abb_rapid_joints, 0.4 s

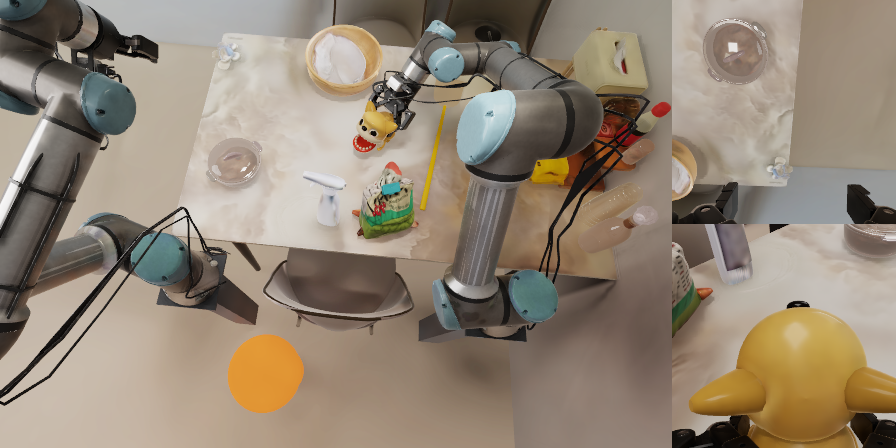R joints 100 -56 87 -95 -60 47, 510 -63 76, -45 42 -78, 69 73 -1, 82. L joints 73 -126 111 -103 -81 -17, 377 488 434, 48 1 -88, -3 100 0, 88. Camera -194 12 1069, 35 2 -94, 10 -100 1
T_ROB_R: MoveAbsJ [99.6,-55.7,86.7,-95.2,-60.4,46.5], vmax, fine, tool0;
T_ROB_R: g_MoveTo 82.2;
T_ROB_L: MoveAbsJ [73.0,-125.9,111.1,-102.9,-81.0,-16.6], vmax, fine, tool0;
T_ROB_L: g_MoveTo 87.6;

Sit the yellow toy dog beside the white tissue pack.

T_ROB_R: MoveAbsJ [99.6,-56.0,86.5,-95.1,-60.5,46.5], vmax, fine, tool0;
T_ROB_R: g_MoveTo 61.6;
